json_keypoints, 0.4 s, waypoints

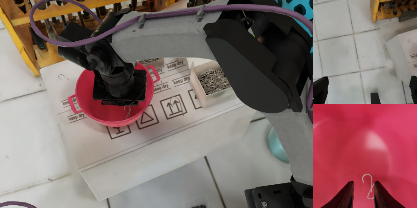R 263 15 36, 13 -3 -99, -18 -98 1, 22. L 272 353 314, 47 1 -88, -1 -100 -1, 90. Camera -117 -4 714, 47 -6 -88, -14 -99 0
{"right": {"points": [247.1, 19.0, 155.4, 266.8, 35.9, 36.3, 259.4, -5.3, 36.6]}, "left": {"points": [215.2, 352.6, 419.8, 271.1, 298.4, 313.3, 271.9, 408.0, 314.4]}}

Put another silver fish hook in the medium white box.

{"right": {"points": [248.0, 20.2, 133.9, 265.4, 31.7, 13.9, 258.2, -8.5, 16.0]}, "left": {"points": [215.2, 352.6, 419.9, 271.1, 298.4, 313.4, 272.0, 408.0, 314.5]}}
